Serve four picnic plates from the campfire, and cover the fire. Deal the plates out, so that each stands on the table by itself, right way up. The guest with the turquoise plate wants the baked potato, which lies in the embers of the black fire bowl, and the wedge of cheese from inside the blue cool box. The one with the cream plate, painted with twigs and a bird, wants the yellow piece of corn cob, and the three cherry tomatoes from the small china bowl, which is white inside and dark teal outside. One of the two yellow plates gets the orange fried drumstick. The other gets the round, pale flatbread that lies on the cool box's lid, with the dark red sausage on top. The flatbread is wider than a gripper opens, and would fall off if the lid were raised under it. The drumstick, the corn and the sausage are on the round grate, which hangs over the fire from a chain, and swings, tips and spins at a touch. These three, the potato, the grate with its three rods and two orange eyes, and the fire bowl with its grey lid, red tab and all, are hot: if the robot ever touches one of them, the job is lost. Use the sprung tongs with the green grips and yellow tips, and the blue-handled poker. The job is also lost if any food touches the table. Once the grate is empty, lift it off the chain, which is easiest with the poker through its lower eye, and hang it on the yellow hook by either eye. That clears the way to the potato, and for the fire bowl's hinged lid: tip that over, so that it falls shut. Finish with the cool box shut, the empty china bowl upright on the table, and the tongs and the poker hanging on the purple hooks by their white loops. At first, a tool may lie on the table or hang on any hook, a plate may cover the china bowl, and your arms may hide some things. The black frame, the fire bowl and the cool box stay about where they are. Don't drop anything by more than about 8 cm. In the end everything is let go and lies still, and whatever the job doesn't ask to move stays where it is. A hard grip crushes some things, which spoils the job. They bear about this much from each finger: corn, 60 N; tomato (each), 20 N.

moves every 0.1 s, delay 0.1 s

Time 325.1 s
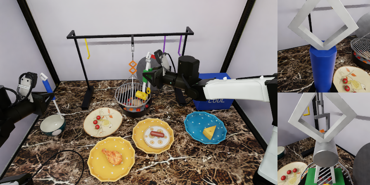C540 R505597400418511557557505582045 L409603373533524591594500466018

R487488510508492503500
R489488508507494503500
R490487506507496502500
R492486504507497502500
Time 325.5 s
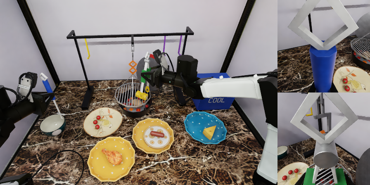C540 R503597401415509552553506585048 L409603373533524591594500466018

R493485504507498502500
R493486504507498502500
R493486505507499502500
R494488505506499502500
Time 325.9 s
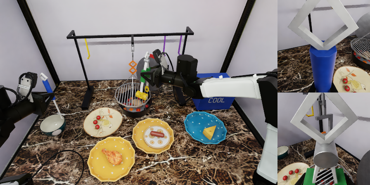C540 R503596402415508551552505585048 L409603373533524591594500466018

R496493503504499501500
R498498501
hold
hold
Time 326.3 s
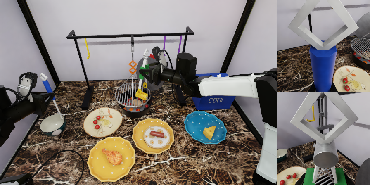C540 R501594403414504551551501586048 L409603373533524591594500466018

hold
R499508501
R498515501500500501500
R498520502
R499523501
R501525500
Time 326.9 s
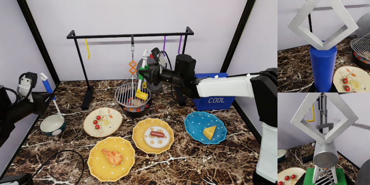C540 R501595404414502551551500586048 L409603373533524591594500466018

R501527498
R502530497497501499500
R501532497496501498500
R502528497496501498500
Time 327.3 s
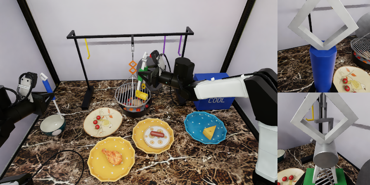C540 R500598404414500551551499586048 L409603373533524591594500466018

R502522497496500498500
R503519496496500498500
R503518496496500498500
R503518496496501498500
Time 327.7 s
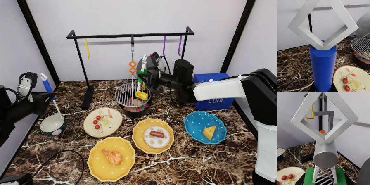C540 R500600405414500551551499586048 L409603373533524591594500466018

R503519496496501498500
R503517497496501498495
R501509498497500499495
R500502499499500500495
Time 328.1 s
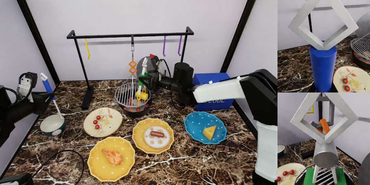C540 R501604404414503551551501586046 L409603373533524591594500466018

R500500499499500500491
R500500500499500500495
R500500499499500500491
R500500499499500500491
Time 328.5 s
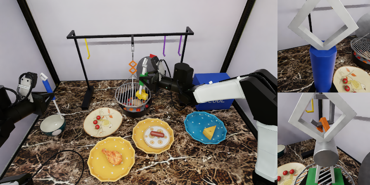C540 R501604404414503551551501586039 L409603373533524591594500466018

R500500499499500500495
R500500500499500500495
R500495499499500500495
R501491499500500500506
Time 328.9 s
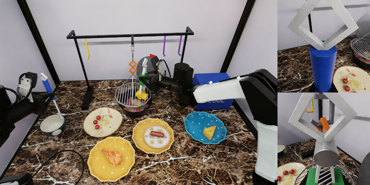C540 R501604404414503551551501586039 L409603373533524591594500466018

R501486499
R502482498
R503475497
R504469497
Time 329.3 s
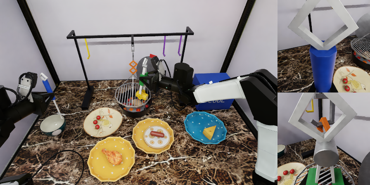C540 R501604403414504551551501586039 L409603373533524591594500466018

R508461495
R512454494
R522452488503500503500
R530453484504500503500
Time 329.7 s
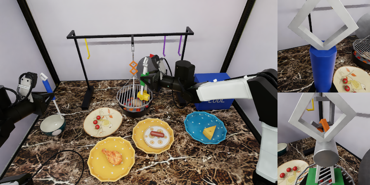C540 R502602401414508550551503586039 L409603373533524591594500466018

R527462486504500503500
R527476485503500502500
R522487486
R521494486
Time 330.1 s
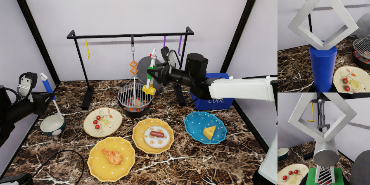C540 R510592398415504552552502585039 L409603373533524591594500466018

R520488487
R515482492503499502500
R513482492503499502500
R511485492503499501500
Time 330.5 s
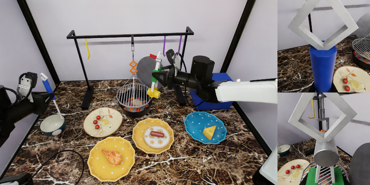C540 R515593395415505552552502585039 L409603373533524591594500466018

R511488491
R512487492
R512486492
R513487492
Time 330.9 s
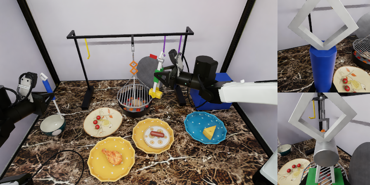C540 R517593394414505552552502586039 L409603373533524591594500466018

R510488493
R508489495
R505489496
R504490497
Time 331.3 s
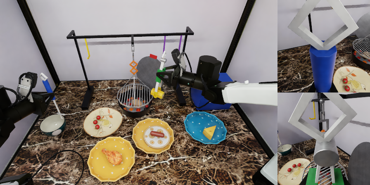C540 R519592393414505552552502586039 L409603373533524591594500466018

R504490497
R504490497
R504490497
R503493498
R501497499
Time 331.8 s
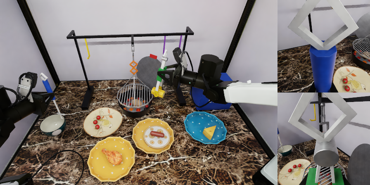C540 R520590392414503551551502586039 L409603373533524591594500466018

hold
R499503501
R499502501
R499502501
R499502501
R499502501
R499502501
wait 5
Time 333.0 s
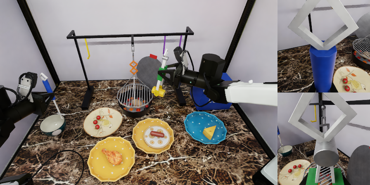C540 R520589392414503551551501586039 L409603373533524591594500466018

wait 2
R497502497500505501500
R494502493500510501500
R483506480500513502500
R472504466501514503500
R463499460503514504500
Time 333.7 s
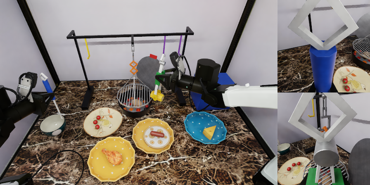C540 R516595388417508556556502583039 L409603373533524591594500466018

R461493462504515506500
R458493472504516507500
R456500480502516506500
R450514491499516504500
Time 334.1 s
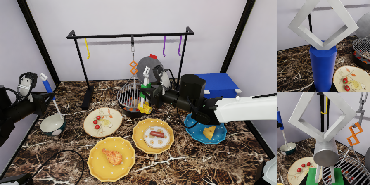C540 R500599373421507560560499580039 L409603373533524591594500466018

R445515499498515503500
R442504510500514505500
R441498516501514506500
R443497526501513506500
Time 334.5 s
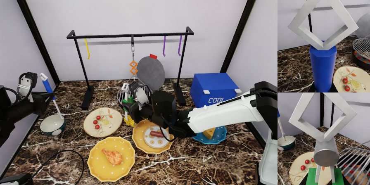C540 R482612369427515567567497574039 L409603373533524591594500466018

R445501531500512505500
R451502537499511505500
R455501541499510505500
R467503532500507507500
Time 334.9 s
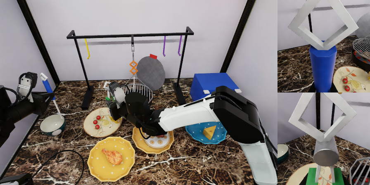C540 R463616378433512573574497568039 L409603373533524591594500466018

R479505524501505508500
R492515513500504505500
R497517510500503505500
R499502508501503506500
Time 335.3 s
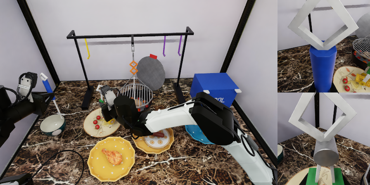C540 R456626383435514575575496566039 L409603373533524591594500466018

R499489507502503508500
R500482506502503508500
R500483506501502508500
R500484506501502507500
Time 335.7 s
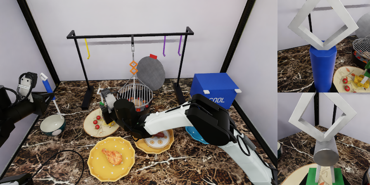C540 R456629384436514575575496566039 L409603373533524591594500466018

R500484506501502507500
R500485505501502506500
R499486504501502506500
R499490502501501504500
